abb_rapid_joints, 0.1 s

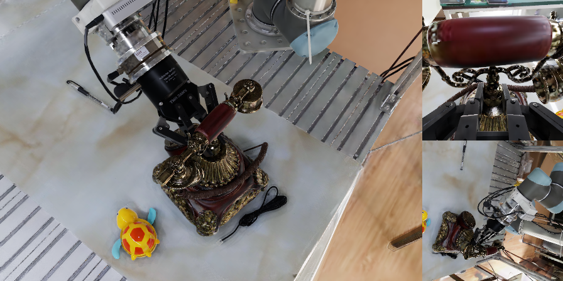R joints -27 -87 103 -78 -38 -122, 512 165 187, 9 83 -54, 99 -11 -1, 26. Camera 767 332 750, -40 -27 -87, -60 80 3
MoveAbsJ [-26.7,-87.0,103.0,-77.8,-38.4,-122.2], vmax, fine, tool0;
g_MoveTo 26.4;

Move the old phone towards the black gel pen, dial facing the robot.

MoveAbsJ [-26.7,-87.0,102.8,-77.7,-38.2,-122.2], vmax, fine, tool0;
g_MoveTo 0.0;
